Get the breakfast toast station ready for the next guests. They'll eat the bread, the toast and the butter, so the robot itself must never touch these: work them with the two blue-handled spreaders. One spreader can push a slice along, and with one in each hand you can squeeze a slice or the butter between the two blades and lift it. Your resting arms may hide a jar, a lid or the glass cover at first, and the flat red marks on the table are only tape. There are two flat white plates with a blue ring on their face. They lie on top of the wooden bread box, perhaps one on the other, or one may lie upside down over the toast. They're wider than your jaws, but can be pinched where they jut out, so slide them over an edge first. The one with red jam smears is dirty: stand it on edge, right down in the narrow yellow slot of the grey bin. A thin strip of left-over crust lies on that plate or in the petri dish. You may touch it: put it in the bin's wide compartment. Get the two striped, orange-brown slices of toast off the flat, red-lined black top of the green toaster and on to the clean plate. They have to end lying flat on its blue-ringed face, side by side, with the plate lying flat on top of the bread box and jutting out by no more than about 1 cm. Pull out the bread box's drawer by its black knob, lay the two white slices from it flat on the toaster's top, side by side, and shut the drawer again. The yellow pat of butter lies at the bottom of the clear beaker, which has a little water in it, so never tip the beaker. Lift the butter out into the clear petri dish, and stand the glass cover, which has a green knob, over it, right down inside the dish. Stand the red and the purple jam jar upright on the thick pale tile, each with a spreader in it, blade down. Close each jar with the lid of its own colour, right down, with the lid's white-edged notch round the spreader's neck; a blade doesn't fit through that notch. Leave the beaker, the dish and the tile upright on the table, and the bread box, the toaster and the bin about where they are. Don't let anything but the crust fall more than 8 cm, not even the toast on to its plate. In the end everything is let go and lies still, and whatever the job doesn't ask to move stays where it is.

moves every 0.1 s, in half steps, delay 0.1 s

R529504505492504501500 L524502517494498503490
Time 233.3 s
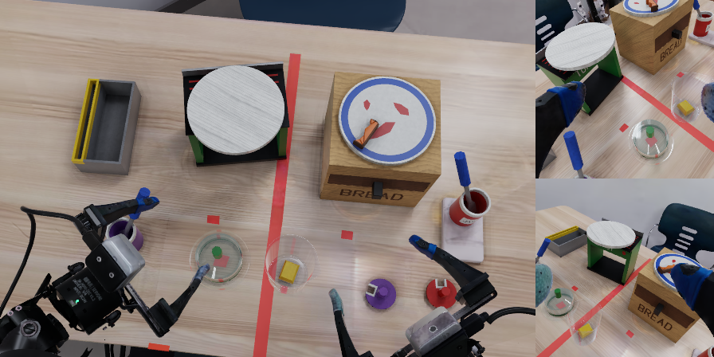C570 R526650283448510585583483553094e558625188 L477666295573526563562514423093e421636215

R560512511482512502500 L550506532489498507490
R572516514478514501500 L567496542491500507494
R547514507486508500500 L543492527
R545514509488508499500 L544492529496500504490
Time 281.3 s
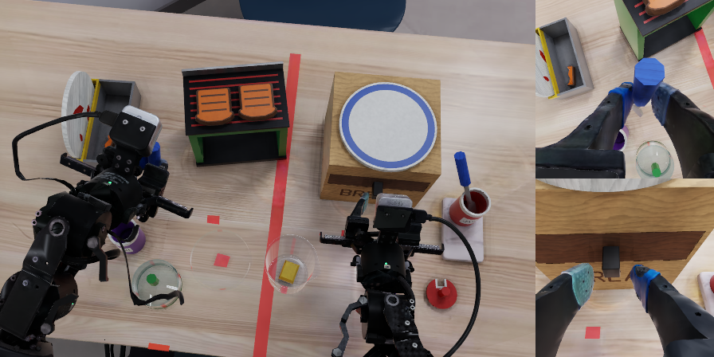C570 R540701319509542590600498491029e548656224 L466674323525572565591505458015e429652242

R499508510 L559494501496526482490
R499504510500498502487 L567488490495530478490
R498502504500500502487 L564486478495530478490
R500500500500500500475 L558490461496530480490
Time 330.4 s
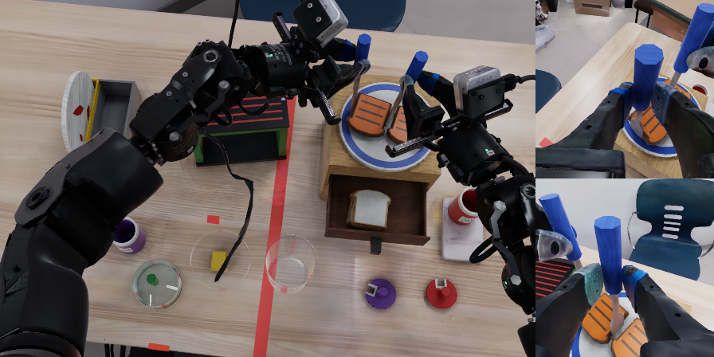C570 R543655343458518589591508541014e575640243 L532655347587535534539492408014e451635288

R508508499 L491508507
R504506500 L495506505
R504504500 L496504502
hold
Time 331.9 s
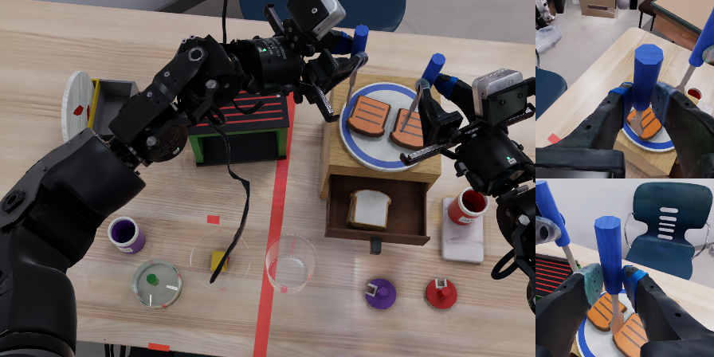C570 R545648335459520589591505541015e581633236 L531646342587534535540493409014e445636286

R495498444508490503490 L495504438501490488490
R497506442506490501490 L498510430501494488490
R496512446506488501490 L502516429499494490490
R498520446504486502490 L498524432501490492490
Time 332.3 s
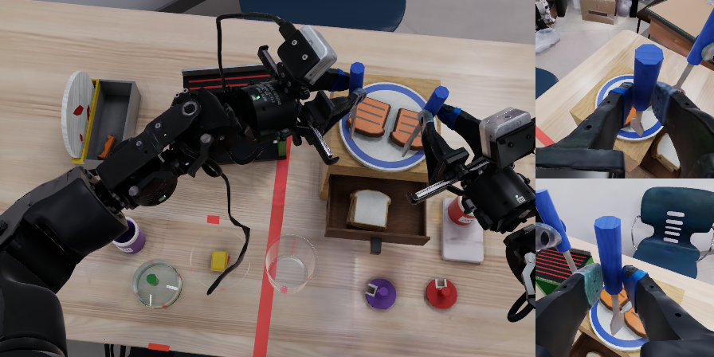C570 R545649326454515588589504546015e583629230 L529648333586529542546490412015e440641280

R500526452502488502490 L500526434499492494490
R503532459504490504490e497500478 L505538439500492498490
R506538465504490504490e492512483 L506538449502490500490
R511542471503492506490 L508538451500492500490
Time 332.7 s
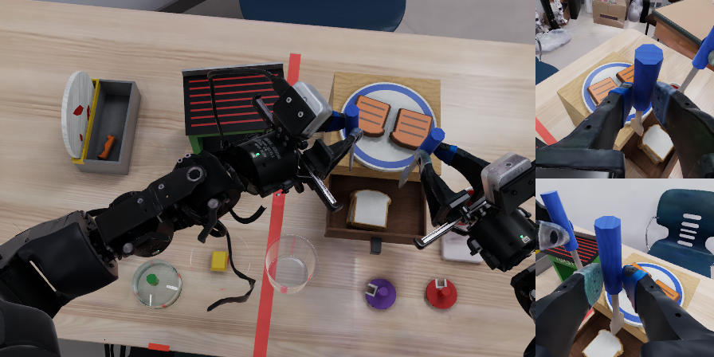C570 R544654316446512583584503554015e585625225 L528654323583527549553491416015e437646273

R508528479502494504490 L508526463
R507528487500496504490 L507520475500498498490
R505524491 L508520483500498500490e510516481
R505524495501500506490 L508520485500498500490e510516483
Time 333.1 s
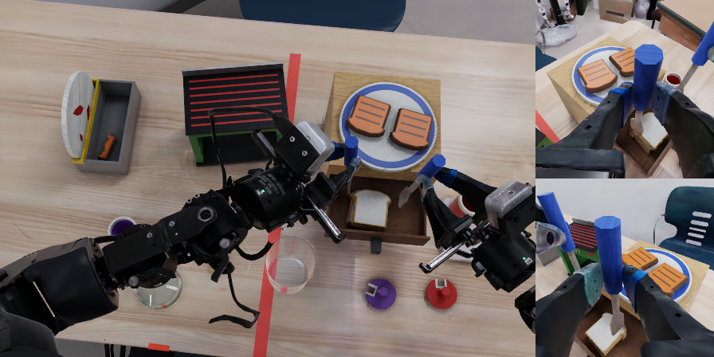C570 R546661312442511581581504558015e583628224 L529660317580528553557493418015e436649268

R504514500 L507518489
R504512500 L504514496500498502490
R502510498502498504490 L503514494
R502506500 L503510494
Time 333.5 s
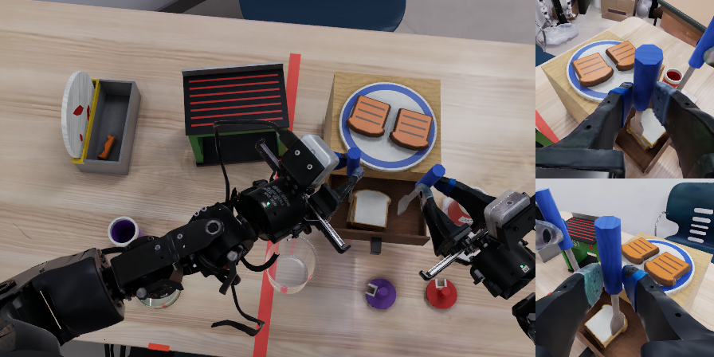C570 R546665311441509580581506559015e582630224 L529663316579528554558494418015e438651266

R502508502e503498510 L504514496
R500508502e503498512 L504514498
R502506502 L504510496
R505496505 L502506496
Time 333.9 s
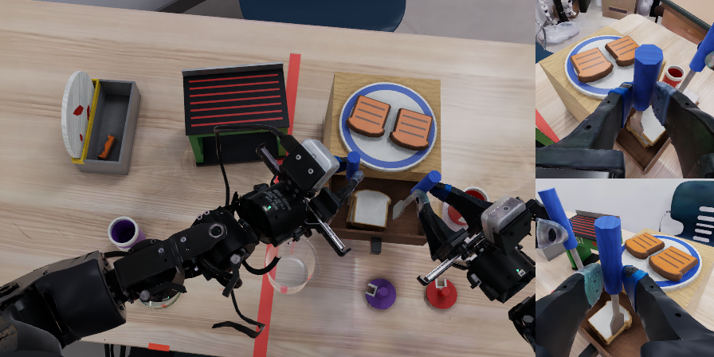C570 R546667310440509580580507560015e582631225 L529666316579529554558494419015e438651266

R501494506 L504500498
R500496504
R502496504
R502496504
R500496504
hold
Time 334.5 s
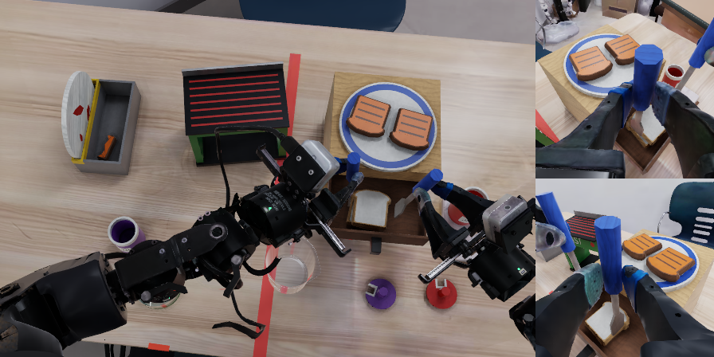C570 R546667311440508580580507559015e582631225 L530666315579529554558493419015e438651266

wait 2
R500502500 L500502498
R500506500 L500506498
R500514500 L500514498500502500490
R498520500502502502490 L500520498
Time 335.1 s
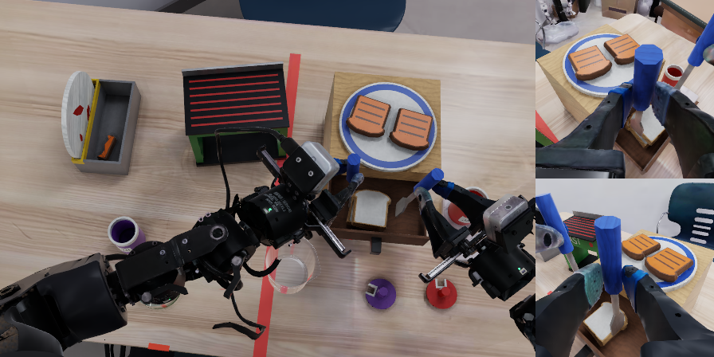C570 R547668311441508580580506559015e581632226 L530667315579528554558493419015e438651265

R498524500 L500524498
R498526500 L500526498
R498522500e497506512 L502524500
R496520500e499504512 L502522500
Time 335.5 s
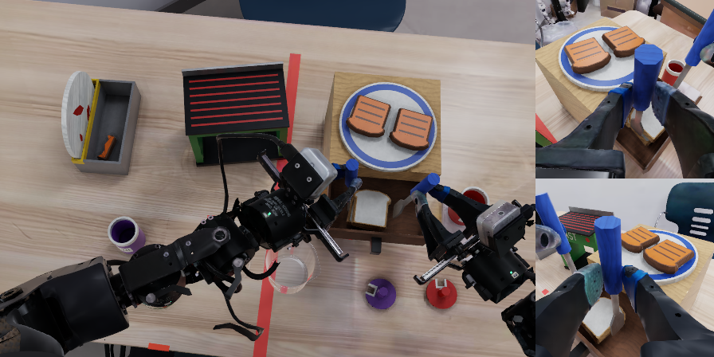C570 R546672311441506581581506559015e580634227 L530671315579528554558493419015e439652264

R496514500 L504514498500502500490
R496506502 L506508497
R492502501500498502490 L506504499500500498490
R494502501498498504490 L504500500499500494490
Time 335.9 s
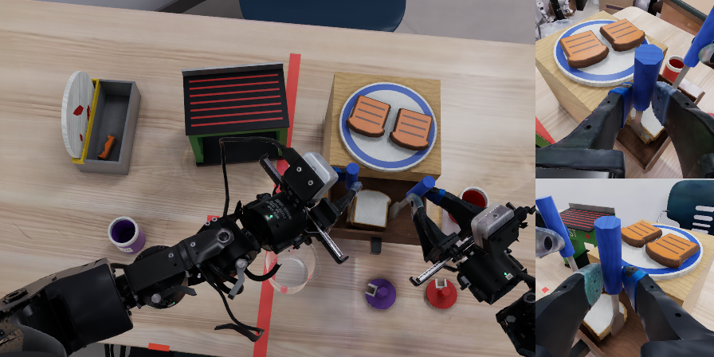C570 R546674312441507581581506558015e579635228 L531673315580528553557493418015e439652264

R496500500501500506490 L502502500499500494490
R496500498501500508490 L500502500497500494490
R496500498501500506490
R494500499499498506490 L504500498
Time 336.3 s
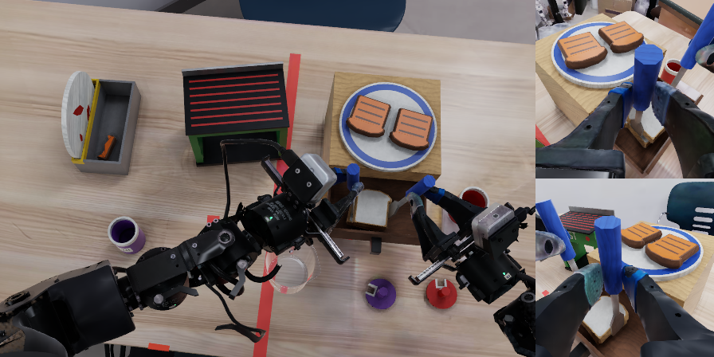C570 R546674312442505581581507558015e579636228 L531674315581526553557491418015e440653264

R492498499e507492507 L504496498
R492494497e509490507 L504494496
R492488497 L502486498
R494482497 L502480498
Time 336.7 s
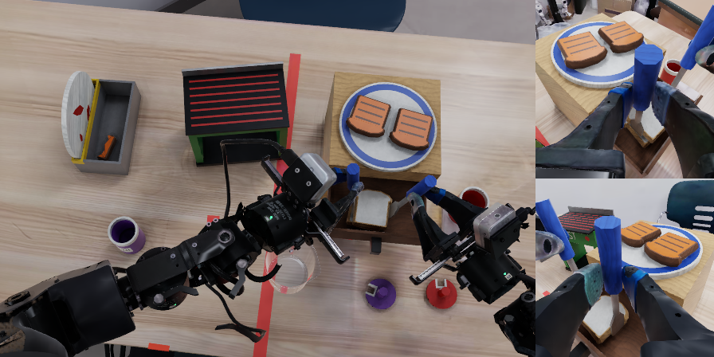C570 R546674312442505581581509558015e580635229 L531674315580527553557491418015e440653264

R496478498 L504474498
R496478498 L506470497501502494490
R498482500 L506472497501502494490
R496488498 L506480497
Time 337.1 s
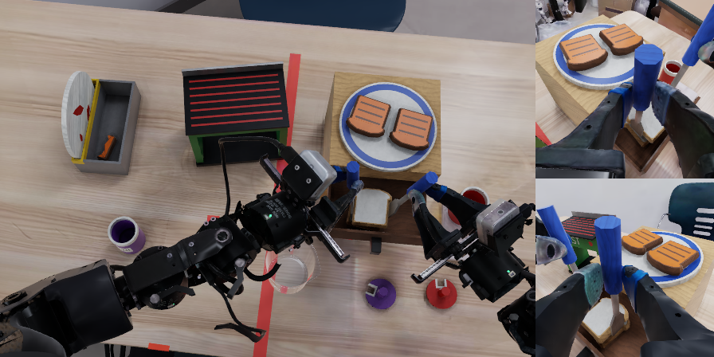C570 R546671312441505581581509558015e581633228 L531671315580527553557490419015e439653264

R496494498 L506484497
R496496498 L504486498
L504486498
L506488497
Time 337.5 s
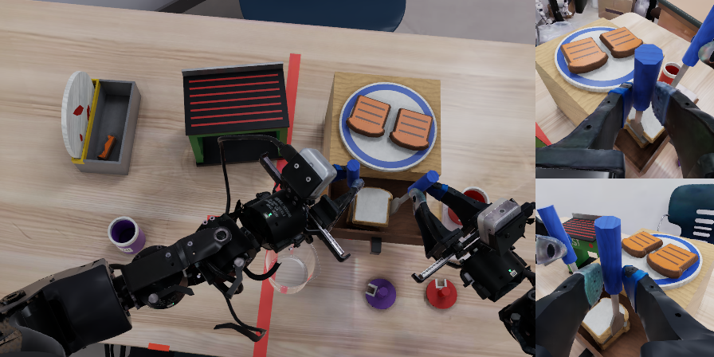C570 R546670312441504581581509558015e582632228 L530670315580526553557490419015e439652264

L506488497
L506490497
L504492498
L504494498
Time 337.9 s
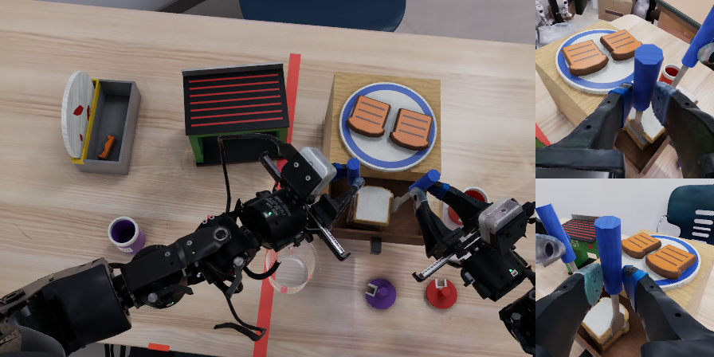C570 R546669312442504581581509558015e582632228 L531669315581526553557490419015e439652264

L502496498
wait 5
R500498500 L502498500
R500496500 L502496500
R498490500 L502492500
R498486500 L500488500
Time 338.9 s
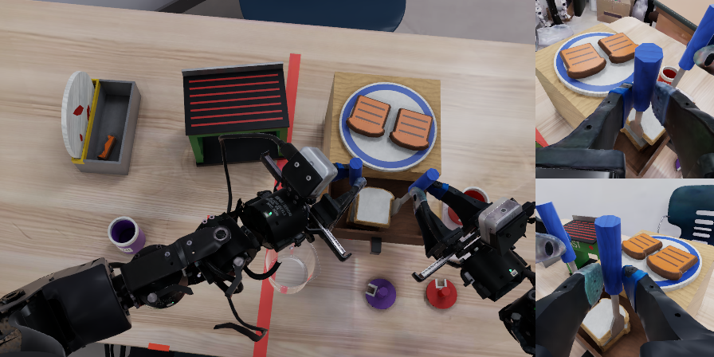C570 R545669312441504581581510558014e582631228 L531668315581525553556490418014e438652264

R490478501 L492478501
R482472502502500498490 L482470502
R462462506502498498490 L462462504500496500490
R449456510502496498490 L449458508502494498490
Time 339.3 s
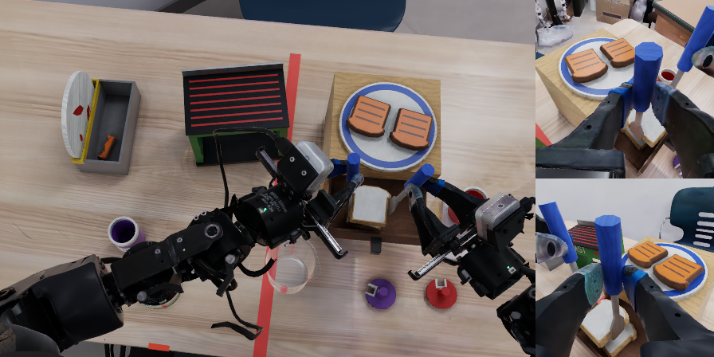C570 R542665312441505580580509559014e583629228 L529664315581525553556489418014e436651264

R439454515 L439462513502494498490
R438456519504494500490 L436468518500494500490
R435462528504494502490 L434474524500492502490
R437466532502494502490 L435478528502492502490
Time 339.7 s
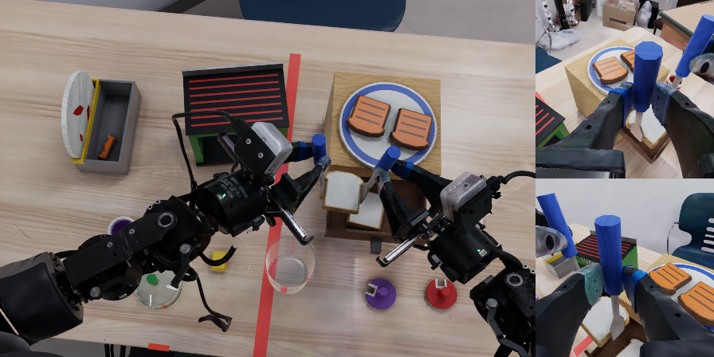C570 R531658315438505578579508561014e582630229 L517656318580523555559489420014e427646263

R438474536502494502490 L435486532500492502490
R438476539502494502490 L436488536500492502490
R441484545502494502490 L438492539500492502490
R443488547502496502490 L439496543500492500490e482486488
